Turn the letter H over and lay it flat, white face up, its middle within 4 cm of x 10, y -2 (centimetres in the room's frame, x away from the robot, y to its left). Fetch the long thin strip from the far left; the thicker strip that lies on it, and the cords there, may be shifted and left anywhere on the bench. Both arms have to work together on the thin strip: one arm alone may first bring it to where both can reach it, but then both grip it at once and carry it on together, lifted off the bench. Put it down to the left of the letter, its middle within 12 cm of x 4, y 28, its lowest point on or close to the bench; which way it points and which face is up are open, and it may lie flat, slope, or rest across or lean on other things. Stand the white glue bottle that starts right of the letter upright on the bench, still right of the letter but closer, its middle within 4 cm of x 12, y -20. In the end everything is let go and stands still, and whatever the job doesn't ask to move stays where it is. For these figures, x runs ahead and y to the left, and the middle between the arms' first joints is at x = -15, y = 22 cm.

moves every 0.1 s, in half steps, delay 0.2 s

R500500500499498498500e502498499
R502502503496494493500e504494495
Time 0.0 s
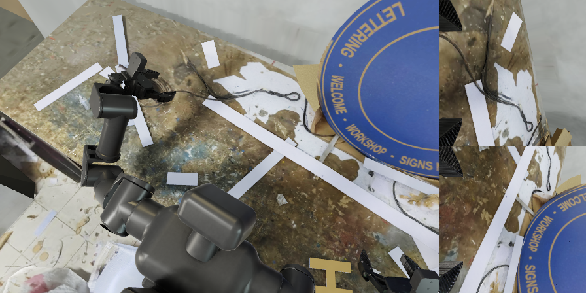C564 R618732279509558581599500489105e560742197 L452733433563558551563500422105e402739340

R503506505491488489500e511488491
R503510510485482483500e517480485
R500514512480474479500e522474482
R498520513476468475500e525468480
R497528514473464474500e528464481
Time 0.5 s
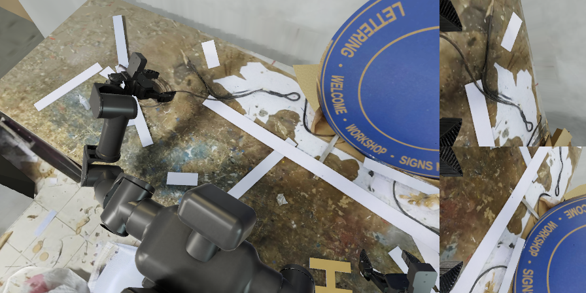C564 R619733281507563578599489499105e562739195 L452733433563558551563500422105e402739340

R491538512468458475500e531462481
R486546511466454474500e534458482
R481554507463450473500e532456483
R477562500461448474500e533456485
R474568492460446477500e532456488
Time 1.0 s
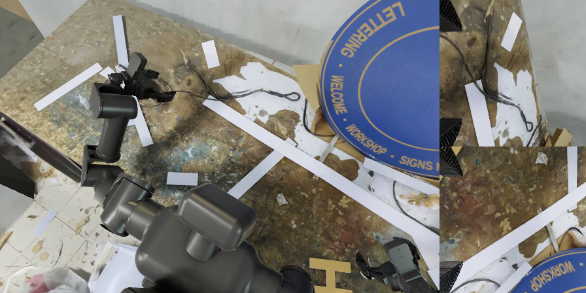C564 R617741284500580560587470539105e569730191 L452733433563558551563500422105e402739340

R474570483460444480500e533456492
R473570474459444483500e532458495
R474570469460446484500e531462497
R475566466464450487500e528466500
R477558462468454489500e523468500
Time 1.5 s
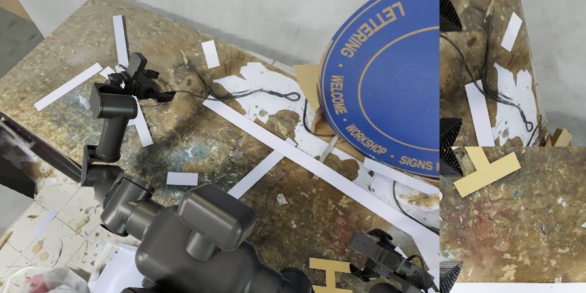C564 R611757281497596529551477583105e577720188 L452733433563558551563500422105e402739340

R482550462473460493500e520474502
R487540466476468496500e518478503
R491530473481476495500e515484505
R494518483487486498500e509490504
R498508492496494500500e504496502
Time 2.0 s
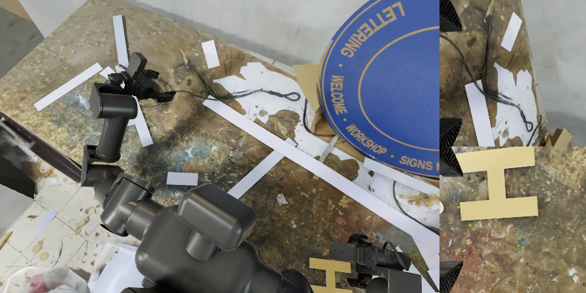C564 R607769273500600504517496599105e582714189 L452733433563558551563500422105e402739340

R499504498
R499502498
hold
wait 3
R499510498500500500480
R499520498500500500480
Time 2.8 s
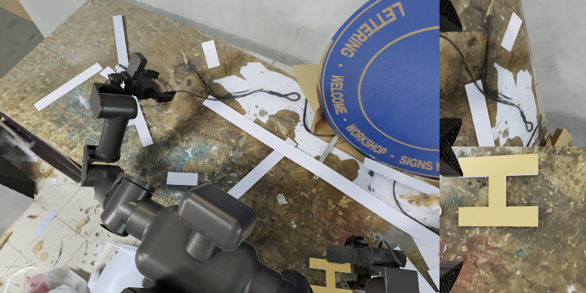C564 R607771271500600500512500599105e583712189 L452733433563558551563500422105e402739340

R499528494498498501465e509470495
R499530494498498501474e510462494
R499528491497498499472
R500528493497500499482
R498528497498500501485
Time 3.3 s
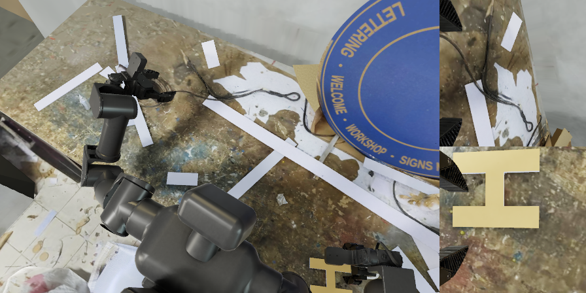C564 R607776271500600501511499599070e584708188 L452733433563558551563500422105e402739340

R499528498498500501492e508488502
R499522498498500501495e508488502
R498516497
R499510498
R500506500e496508500 Le507504500
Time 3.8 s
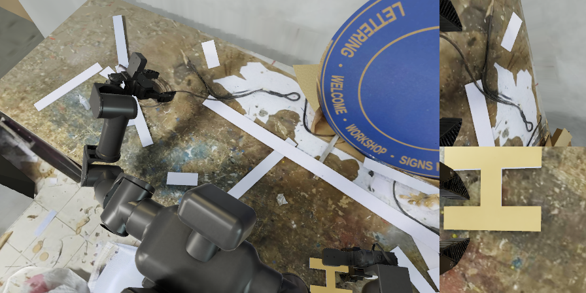C564 R606782270500600500511500599052e585707188 L452733433563558551563500422105e402739340

hold
R501502502502500499460 L509490495505508490495
R502500499500500500460 L512480488511514479495
R500500500500500500460 L508478486512514474492
R500500500500500500467e504490500 L506478487511514472493
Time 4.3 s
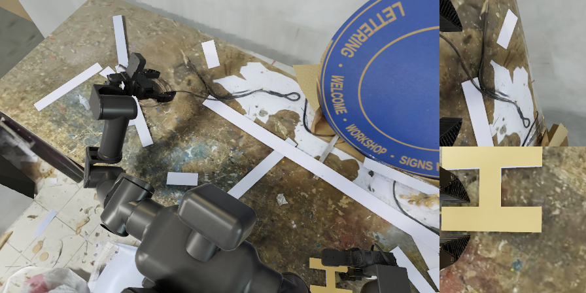C564 R607783270500600500511500599038e584708188 L454732432567554550560500420104e404741339

R500500500500500500467e504490500 L506478487511514472492
R500500500500500500467 L504478488512514474494
L503486493507508484500
R498488501 L503486493507508484494
R498476501 L509476488513514478495
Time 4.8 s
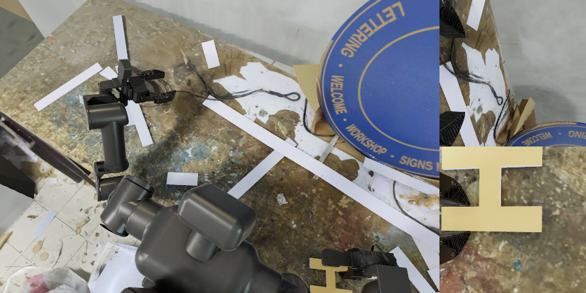C564 R607783270500600500511500599033e585707188 L456726428583532545548497413094e412749333

R499470503500500507490 L509476488512516474492
R499468503502500515490 L507476489512514474494
R507468503503500517490 L507474489512514474492e513508490
R507468503503500517490 L508474486512516474494e505506490
R507468503503500517490 L504480488512514474492
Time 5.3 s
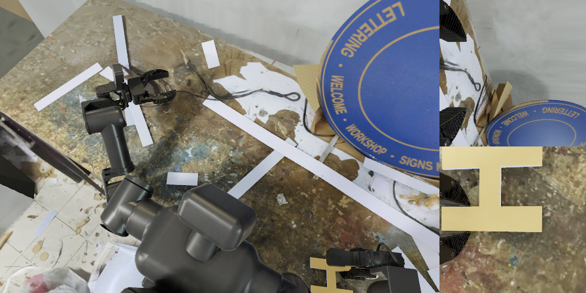C564 R605777270492600501511500599033e585706188 L459720425593510536536498407085e419753332

R507468503503500517490 L506480487512516474494
R507480503501500509490e513486506 L505488492507508484500e503502498
R507492503e509488504 L500494500e491500496
hold
hold
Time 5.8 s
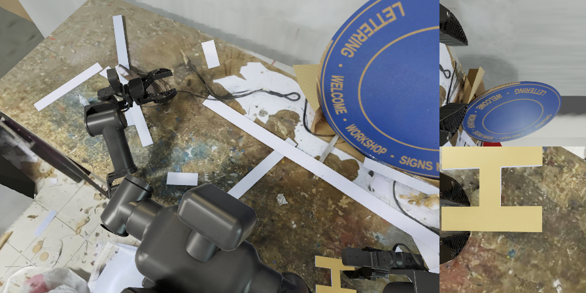C564 R606771270479598503511500599033e587705190 L461715422596490526526501403076e421754331

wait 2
R494502506502502503490e497504499
R476504519511508514490e492518498
R454502544520518530490e483538499
R434498568529526543490e476558503
R418488596538530554490e471576510
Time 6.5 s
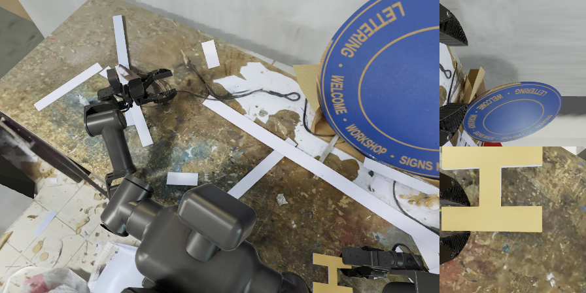C564 R602771273472596508515496599033e587708190 L461715422596490526526501403076e421754331

R408470619541532564490e468590524
R403448638544530574490e468600540
R400422652548524579490e471606560
R401400653545516583490e474604577
R401380646541504583490e480596594
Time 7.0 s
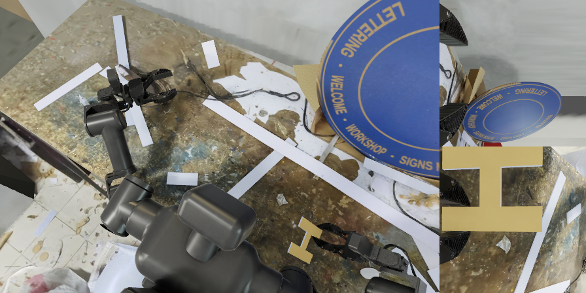C564 R580763301435558548548482586033e580727196 L461715422596490526526501403076e421754331

R406368631536496579490e483586606
R411364615531488570490e485572610
R418372592525482560490e489554605
R429388568520480549490e493538593
R445414548513482534490e495524573
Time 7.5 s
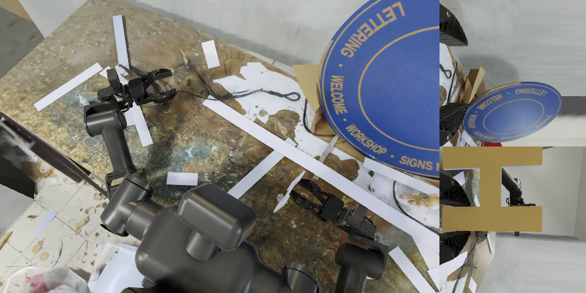C564 R557732333418488556557495582033e574747217 L461715422596490526526501403076e421754331

R465448528507488519490e497514546
R486476511504496507490e498506520
R495492503
R498496501
hold
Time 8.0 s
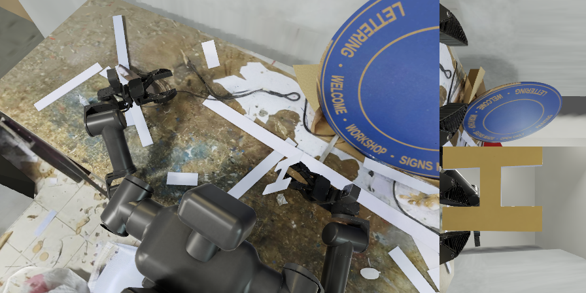C564 R548718341418466546549500587033e573752231 L461715422596490526526501403076e421754330

hold
L510504497500504500500e499500498
L539514483502510503500e499504491
L579530464504516507500e500508481
L617542439505526509500e502514468
L643554409504534507500e501516460
L658558379505540504500e501518451
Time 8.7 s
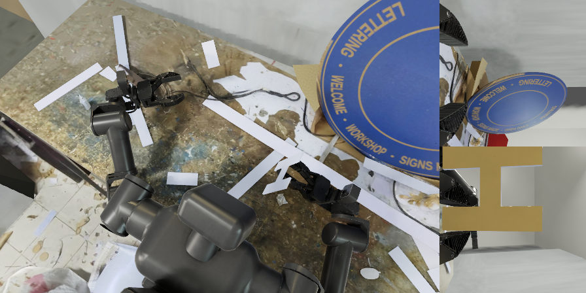C564 R548718341418466546549500587033e573753231 L472718417598493518518504402076e420755328

L664556347503544498500e498518443
L661546318501546490500e498516436
L646534297494546483500e498514431
L624514287489544478500e497512429
L598494291486540473500e495508430
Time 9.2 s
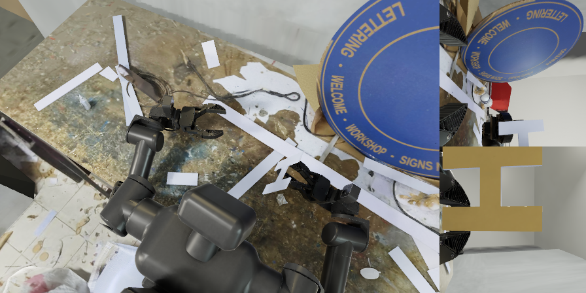C564 R548717341418466546549500587033e573753231 L510730382598489483483508402076e420759315

L571474305482534471500e495504433
L547464331481528472500e496502439
L528456361480522475500e495500449
L514462400483516480500e498498462
L507476442490510487500e500498477
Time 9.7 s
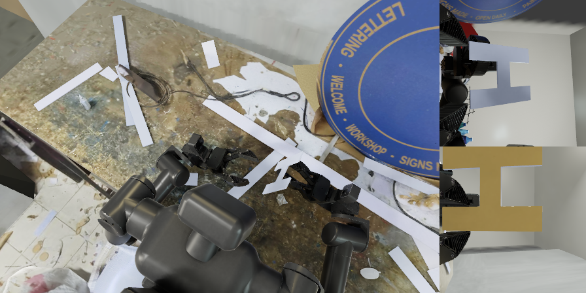C564 R548717341418466546549500587034e573753231 L530725336584464459457503410076e419760300

L503490477497504495500e501500490
L500496496
hold
hold
hold
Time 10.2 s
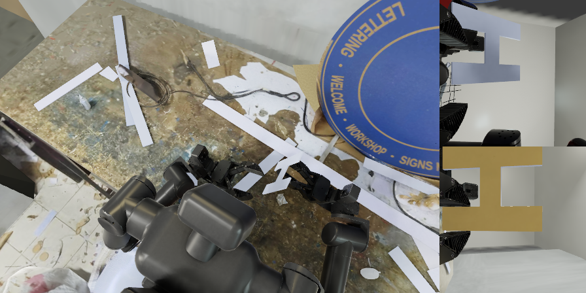C564 R548717341418466546549500587034e573753231 L531720325578455456451501413076e418760296

L508494498500500500490
L516488492500500500490
L523482488502500499483e491498531
L522482487502500499488e486498539
L515488486502502499488
L513492490500502500493
L510492494
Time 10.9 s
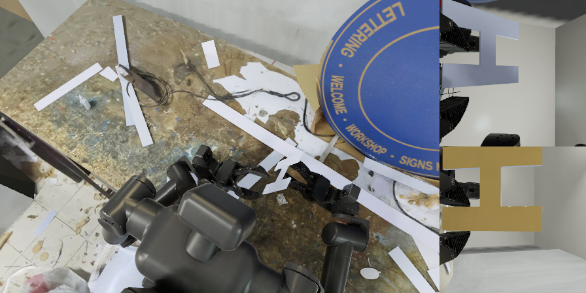C564 R548717341418466546549500587034e573753231 L535718323578455457452501412059e418760300

L510492494e491496524
L510494494e489496528
L508498493
L505498497500502500460
L502500499500500500460
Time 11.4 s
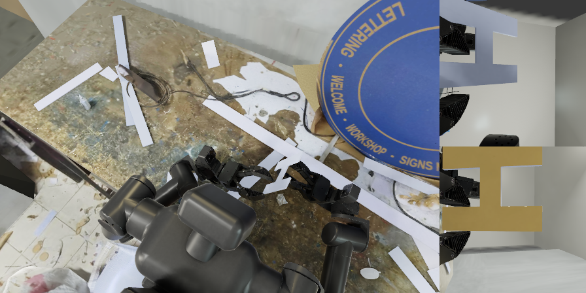C564 R548717341418466546549500587034e573753231 L538716322578455456451501413054e417759303

L500502500500500500460
L500502500500500500467
L500502500500500500467
L500502500500500500467
hold
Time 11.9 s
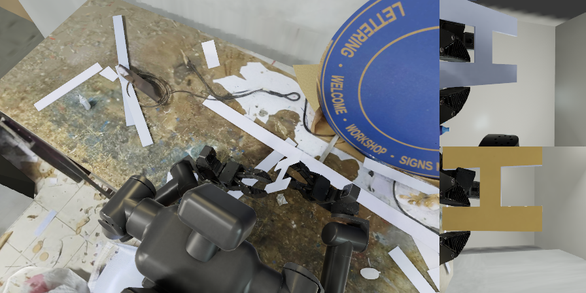C564 R548717341418466546549500587034e573753231 L538715322578455456451501413034e417760304

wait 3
R500500500500500500540
R500500500500500500540
R500500500500500500540
R500500500500500500529
R500500500500500500516
R500500500500500500508
hold
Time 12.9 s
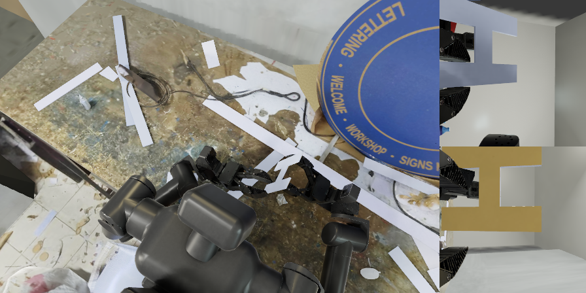C564 R548717341418466546549500587078e573753231 L538716322578455456451501413034e417759304

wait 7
R504504500e499500498
R519512496497506495500e495500491
R539526491494512490500e490500480
R557542482489518486500e485500467
R575556473483524484500e479498457
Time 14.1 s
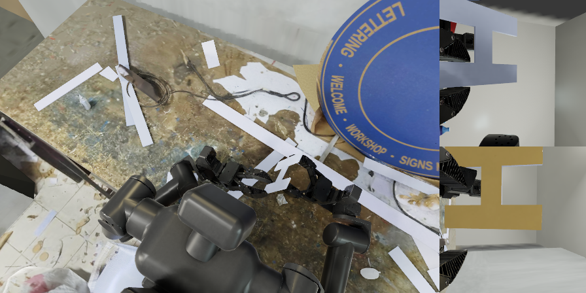C564 R550719341419469549552499586083e573753229 L538716322578455456451501413034e417759304

R593566460479528480500e476496449
R608576446473532479500e472492442
R622580431469538476500e471488436
R631584411465540477500e466484432
R637584389460542477500e465480430
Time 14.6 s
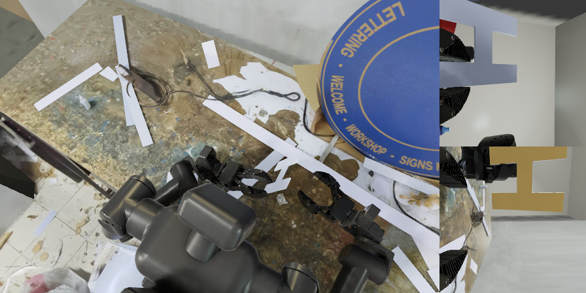C564 R572734332429493570570502571083e567751218 L538716322578455456451501413034e417759304

R638578370456544478500e465474430
R633566352454544479500e463470431
R622552342455544480500e465466435
R609538336457542484500e466464439
R592524339461538486500e467464445
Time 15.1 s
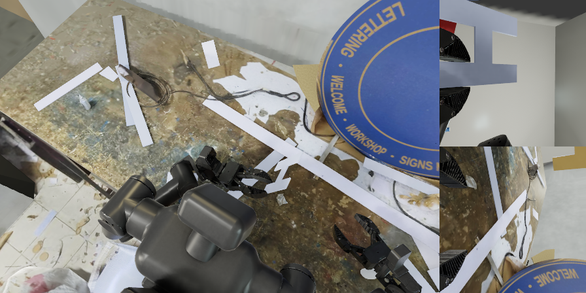C564 R606753302462534586592505539083e559746202 L538716322578455456451501413034e417759304

R575512354467534487500e470468455
R556502375472530489500e474472462
R538498405479522492500e481476472
R520498441486512497500e490484483
R508500474493506500500e498494492
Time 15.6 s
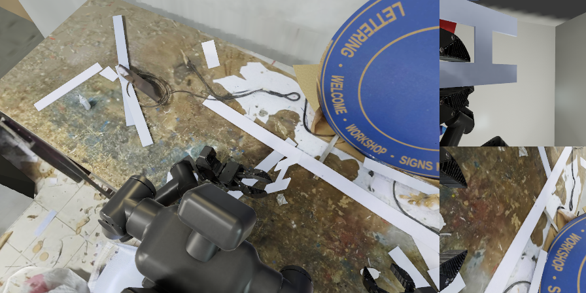C564 R626757268493561579600500509083e553739191 L538716322578455456451501413034e417759304

R499500491
hold
R498502497
R498504497
R498502497
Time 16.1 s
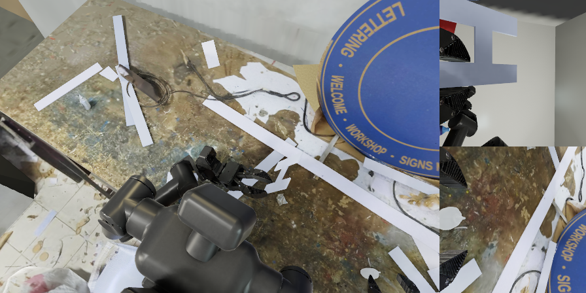C564 R628757263497564577600499504083e551737189 L538716322578455456451501413034e416759304

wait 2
L504528491508500514490
L506558482517502527490
L506570480518502534490
L506568480518502534490
L507568477520502533490
L508568479520502533490
L511564475520502533490
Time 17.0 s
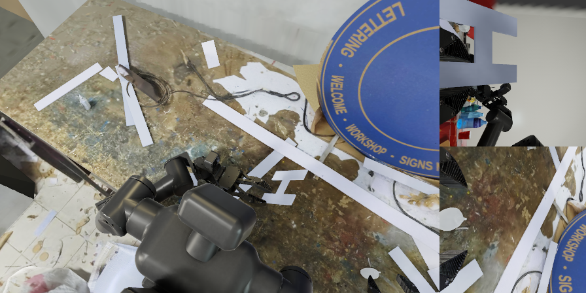C564 R627757262497564577600500504083e551737189 L540731317585482450450501414034e410756310

L514562473520502533490
L519560470521504531490
L524558469520504530490
L529554466520504530490
L532552464520504530490
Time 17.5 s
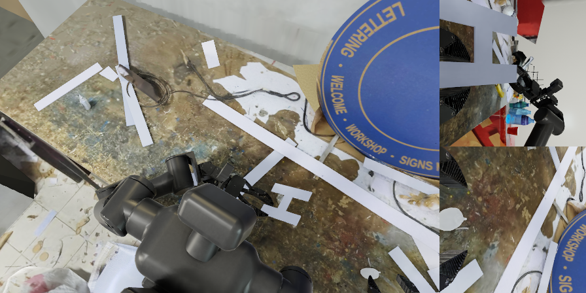C564 R627757262497564576600500504083e551737189 L543749311584517449448501414034e410754319

L536546462519506528490
L536546462519506528490
L537546461519504528490
L537546461519504528490
L537548464518504526490
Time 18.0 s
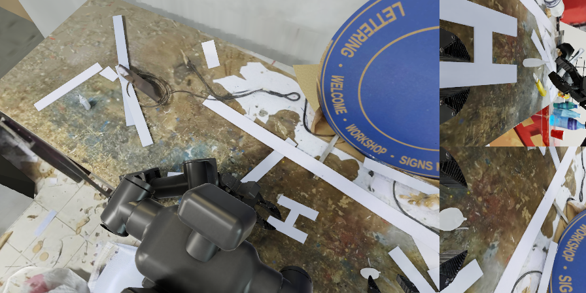C564 R627757262497564576600500504083e551737189 L551764303574548453446500416034e426755330

L535548469516504523490
L528548473512504516490
L524548481509502511490
L511538491504500507490
L505524497
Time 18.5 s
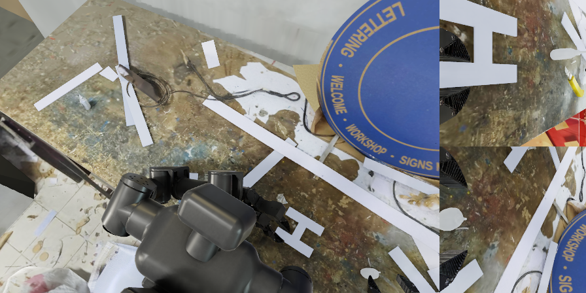C564 R627757262497564576600500504083e551737189 L559776295561567458443501418034e447754335

L503514501
L500512500
L500506500500500500525
L499502503500500500525
L499502503500498500522
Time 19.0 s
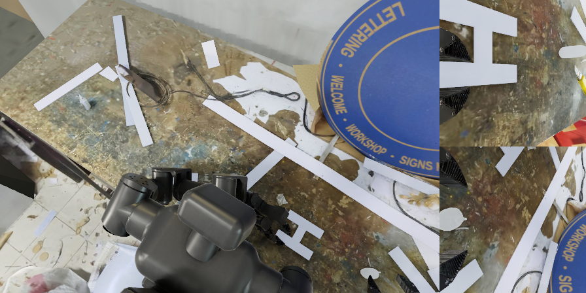C564 R627757262497564576600500504083e551737189 L560780294560569459443501418034e448754334

L501502502500498500510
Le500496507
Le501496509
L500502504
hold
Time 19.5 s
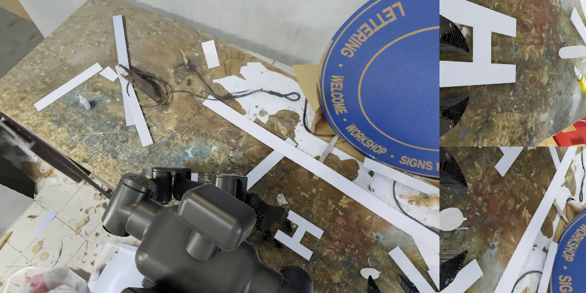C564 R627757262497564576600500504083e551737189 L560780294560568459443501418057e448754334

L486472511
L472444519
L462420537505492504500
L455420549504492502500
L477442528504494502500
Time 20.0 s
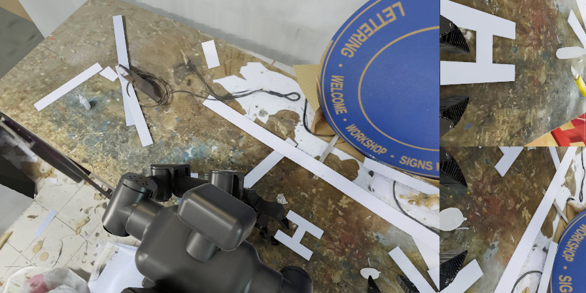C564 R627757262497564576600500504083e551737189 L555774297559570460444500417057e448752338

L471448541506486510507e527394622
L455428553510480517507e535364635
L434392577511474519510e519326652
L437392571509478515506e507338636
L423366589510472520500e487302641
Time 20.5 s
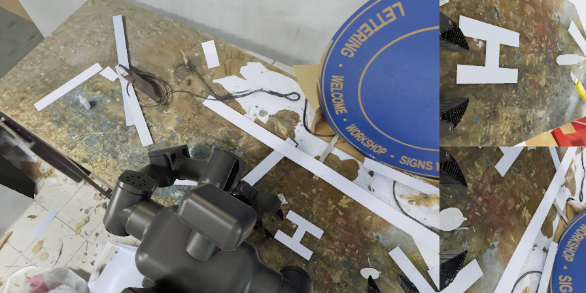C564 R627757262497564576600500504083e551737189 L549766301558573464447500415063e450742350

L435380581508474516505e482322616
L428370593510470520500e464302606
L422366599511468522500e449292589
L446404577509476515500e459350555
L478448548508486505500e475420524
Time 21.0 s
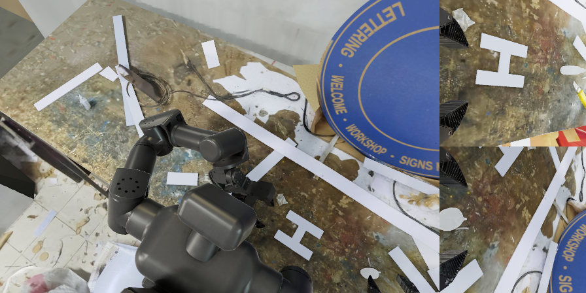C564 R627757262497564576600500504083e551737189 L538750310554579472455499411070e448719368

L498488515504496500500
hold
hold
hold
hold
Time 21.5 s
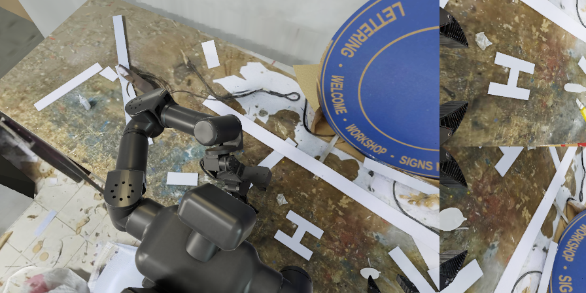C564 R627757262497564576600500504083e551737189 L533741318553582479463501407071e442702374

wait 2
L500502507498496501500e494498501
L498506527493484504500e477500500
L491514559486466508500e451504499
L485524591478450511500e425508496
L472534620473436514500e405508490
L453544650473424517500e391504482
L424556672472414519500e380498472
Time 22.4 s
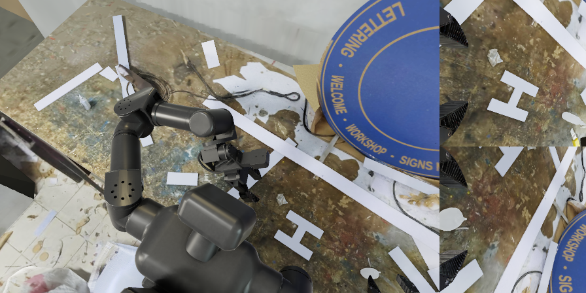C564 R627757262497564576600500504083e551737189 L532744332554583485489489401071e432702373

L391566687471404522500e375490459
L353574694473398525500e375482447
L312576688475394529500e377474436
L276572670478394530500e386466427
L250562644483398529500e397460422
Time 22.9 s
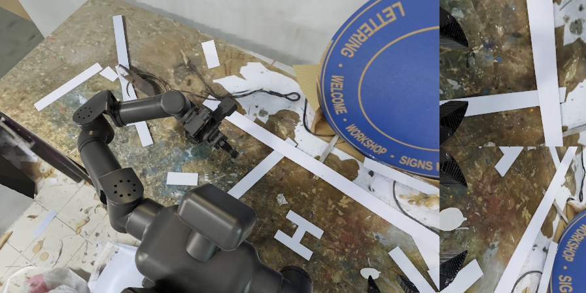C564 R627757262497564576600500504083e551737189 L506758377542591505567473431071e402700363

L238550612484402528500e412454420
L242534579488410526500e427452422
L259518550491422524500e443456429
L296504525494436520500e459460440
L346498509494452518500e474468457
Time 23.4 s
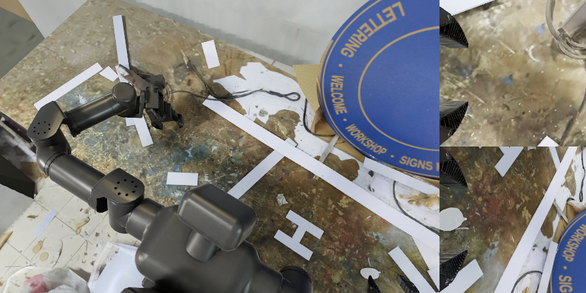C564 R627757262497564576600500504083e551737189 L444770407508599515599490510071e379690345

L409498501496472509500e486480476
L465500500499490503500e494492490
L493500500
hold
hold
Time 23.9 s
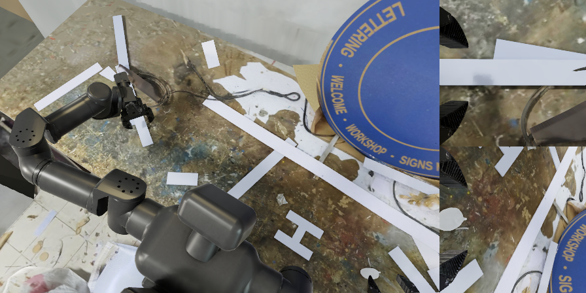C564 R627757262497564576600500504083e551737189 L417770409495599512592500538071e374684337

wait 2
R501512502 L497510502
R501522502 L495522503
R499530503 L494530501
R499530503e491490489 L496530500
R498528504e493488488 L496530500498500501495
R497530499 L496530500498500501495
